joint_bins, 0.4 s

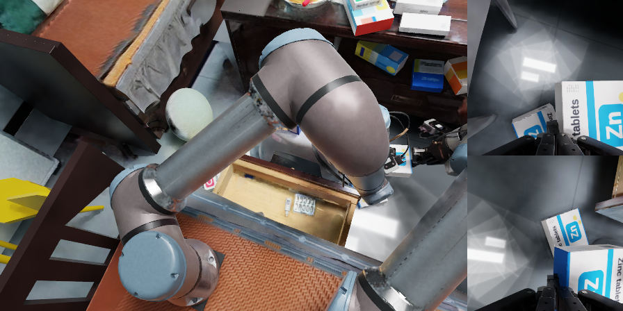R joints 70 -26 98 -149 -72 -35, 581 -235 175, -9 37 -93, -21 90 38, 0. L joints 47 -22 95 -174 -96 124, 550 -117 175, 6 -20 -98, 22 -95 21, 0. Camera 66 -2 1217, 30 32 -90, 38 -91 -19

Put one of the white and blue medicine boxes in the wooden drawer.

132 120 140 122 126 135 1 130 121 140 122 123 131 0
